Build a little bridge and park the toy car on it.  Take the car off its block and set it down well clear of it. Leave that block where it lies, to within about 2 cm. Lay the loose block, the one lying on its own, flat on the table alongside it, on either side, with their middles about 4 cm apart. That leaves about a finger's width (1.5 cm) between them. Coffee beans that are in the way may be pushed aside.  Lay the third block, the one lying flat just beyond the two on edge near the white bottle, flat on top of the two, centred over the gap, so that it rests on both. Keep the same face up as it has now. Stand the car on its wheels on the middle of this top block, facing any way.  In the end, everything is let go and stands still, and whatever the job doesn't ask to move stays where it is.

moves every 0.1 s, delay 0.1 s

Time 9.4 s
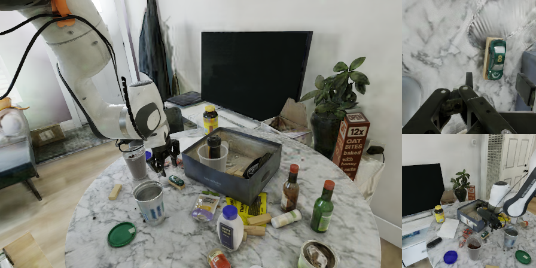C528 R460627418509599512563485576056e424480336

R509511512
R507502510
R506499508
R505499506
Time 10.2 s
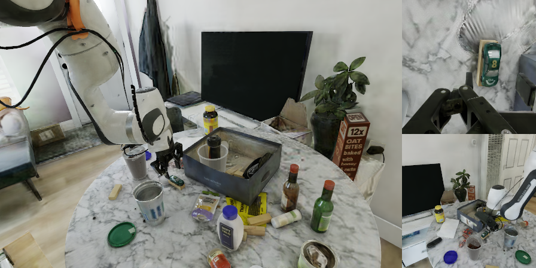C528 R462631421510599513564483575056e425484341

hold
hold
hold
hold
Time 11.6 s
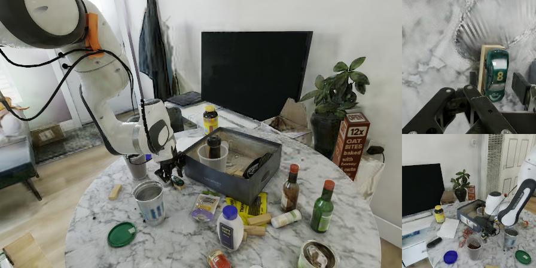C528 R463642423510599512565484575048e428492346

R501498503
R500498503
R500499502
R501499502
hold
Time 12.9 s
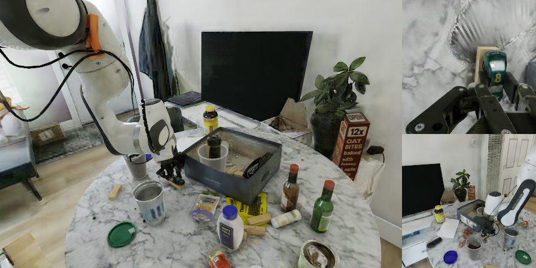C528 R464641425511598513564483575027e427491346

R452473472496490502490
R434482461495486503490
R422491454494484503490
R419495451494484503490
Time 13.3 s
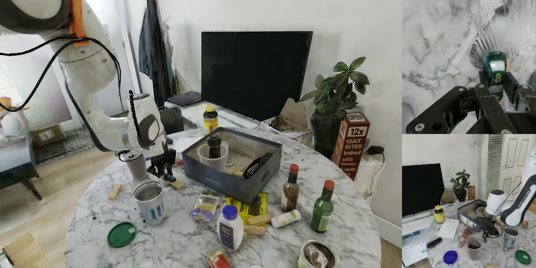C528 R453636421509599512559485579027e423486344

R425500454495484503490
R432502457496485503490
R454509467497490502490
R472516475498494501490
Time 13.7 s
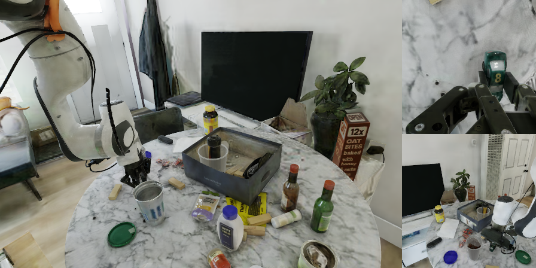C528 R428639410504600508546491588027e415482344

R488516484499497500490
R496516489
R499514493
R498511494
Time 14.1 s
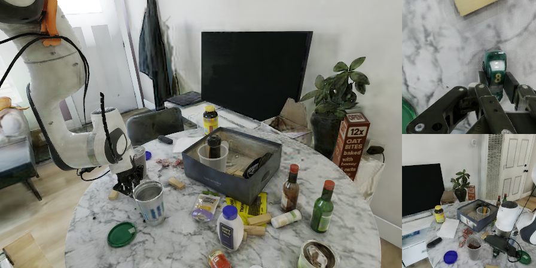C528 R426644407504600508544491589027e413483346

R498507496
R498504498
R498502499
R498501499
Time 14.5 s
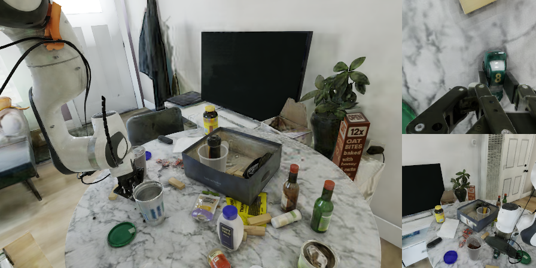C528 R426645407504600508544491589027e413484347

R498501499
R498501498
R498501498
R498501498
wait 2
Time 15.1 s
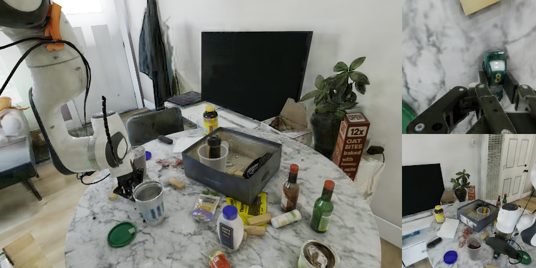C528 R425645406504600507544492590027e413484347

hold
hold
R500500499500500500518
R500500499500500500518
R500492499500500500518
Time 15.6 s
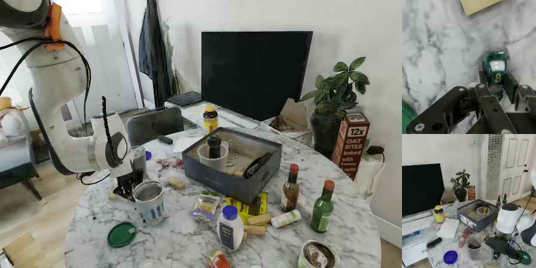C528 R425645406504600507544492590034e413484347

R500484499500500500509
R490472498499493500500
R480462495497487501500
R460464496495479501505
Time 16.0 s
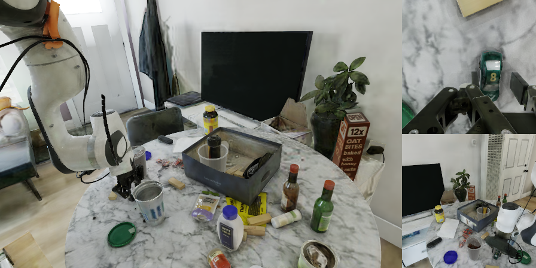C528 R423642408504600508540491591044e412482345

R446470498494474502505
R446479506493474501532
R451486512493475501529
R467491514494480500537
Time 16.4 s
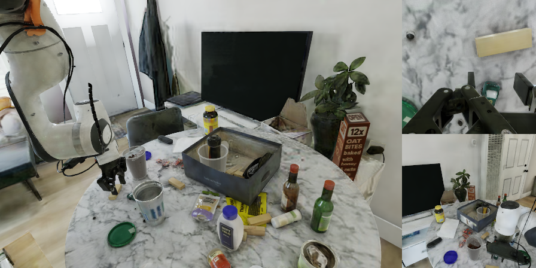C528 R407636410501600504518496598062e409478342

R479493516496484500527
R491496511497490500517
R498499507497493500507
R500501503497496501500
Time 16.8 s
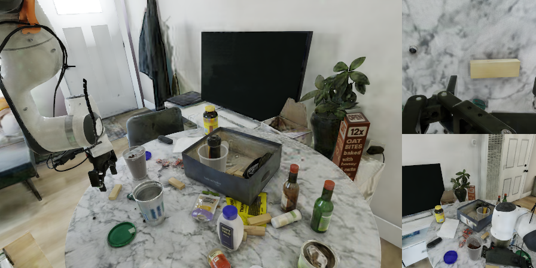C528 R401634414501600503508497600089e407478342

R500501501497496501500
R500501501497497501500
R500500501498497501500
hold
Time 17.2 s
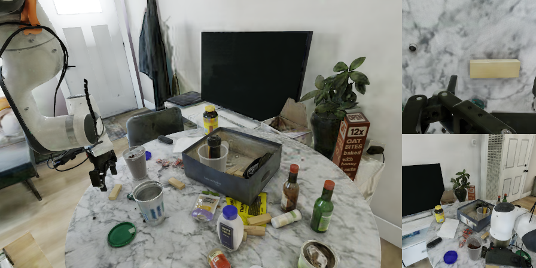C528 R402634414501600501505499600089e407479343

hold
hold
hold
hold
